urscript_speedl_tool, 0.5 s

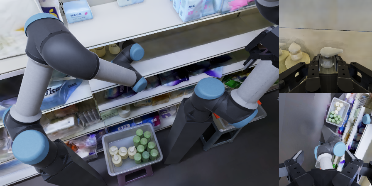R 270 337 236, -1 99 10, -58 -9 81, 85. L -155 776 882, -50 29 81, 85 1 53, 28. Camera 939, 0 85 52, 100 0 0

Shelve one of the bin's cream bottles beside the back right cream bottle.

speedl(in_tool([0.000, 0.000, 0.000, 0.00, 0.00, 0.00]), a=5) # right
rq_move(0) # right
speedl(in_tool([-0.007, -0.003, 0.009, 0.00, 0.00, 0.00]), a=5) # left
rq_move(255) # left
